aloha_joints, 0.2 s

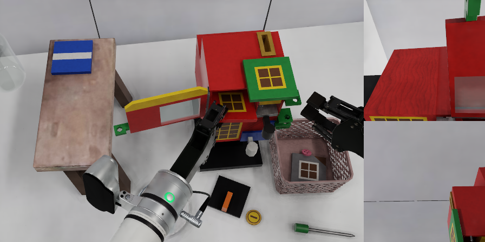R joints 5 77 -147 -82 38 -47 98, 382 -142 307, 73 69 -1, 0 -1 -100, 29. L joints 0 -120 128 87 -12 4 -88, 414 -12 250, 79 -58 -17, 14 -10 99, 19. Camera 109 81 834, 46 -6 -88, -12 -99 0
[-0.005, -2.092, 2.236, 1.513, -0.217, 0.063, -1.528, 0.31, 0.084, 1.352, -2.567, -1.438, 0.656, -0.825, 1.702, 0.48]

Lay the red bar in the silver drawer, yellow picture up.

[-0.001, -2.092, 2.239, 1.518, -0.220, 0.049, -1.531, 0.33, 0.084, 1.352, -2.567, -1.438, 0.656, -0.825, 1.702, 0.50]
